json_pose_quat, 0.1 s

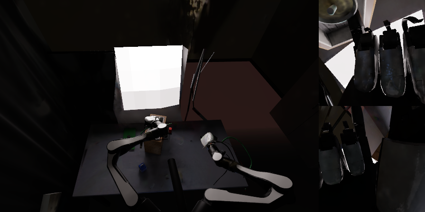R 376 -310 200, 20 -34 -92, -95 -30 -9, 65, tips 14 115 76, 16 25 82, 19 75 9, 38 72 0, 53 70 -9. L 473 109 227, 12 -22 -97, 88 48 0, 39, tips 28 -106 70, 29 -41 73, 21 -77 4, 37 -74 -6, 52 -73 -17. Camera -126 69 1165, 67 -1 -74, 0 -100 1
{"right": {"position": [0.376, -0.310, 0.200], "rotation": [0.080, 0.785, -0.586, 0.187], "gripper": 0.065, "thumb": [0.014, 0.115, 0.076], "index": [0.016, 0.025, 0.082], "middle": [0.019, 0.075, 0.009], "ring": [0.038, 0.072, 0.000], "little": [0.053, 0.070, -0.009]}, "left": {"position": [0.473, 0.109, 0.227], "rotation": [0.110, 0.505, 0.854, -0.064], "gripper": 0.039, "thumb": [0.028, -0.106, 0.070], "index": [0.029, -0.041, 0.073], "middle": [0.021, -0.077, 0.004], "ring": [0.037, -0.074, -0.006], "little": [0.052, -0.073, -0.017]}}

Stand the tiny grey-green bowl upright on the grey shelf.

{"right": {"gripper": 0.062}, "left": {"position": [0.474, 0.110, 0.207], "rotation": [0.110, 0.506, 0.853, -0.063], "gripper": 0.000}}
